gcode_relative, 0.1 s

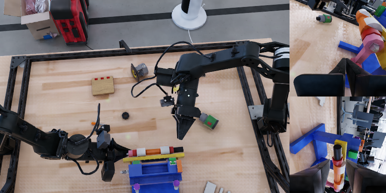R -42 -132 137, -89 25 -37, -38 0 92, 26. L -66 34 75, -1 -93 -36, -94 -12 33, 0. Camera -271 -10 904, 44 -3 -90, -8 -100 -1

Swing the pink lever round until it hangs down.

T1 G91 G1 X0.0 Y0.0 Z0.0 A0.0 B0.0 C0.0 S26.8
